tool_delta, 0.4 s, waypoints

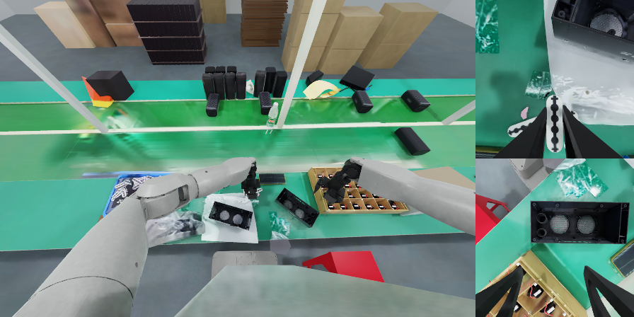R 416 728 239, -22 94 -26, -76 0 64, 75. L 77 852 292, 6 91 -40, -100 4 -5, 20. Base. Head 0 58. Camera 904, 0 84 54, 100 0 0

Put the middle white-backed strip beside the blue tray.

R500500500500500500502 L503532481504500496480 B500500500
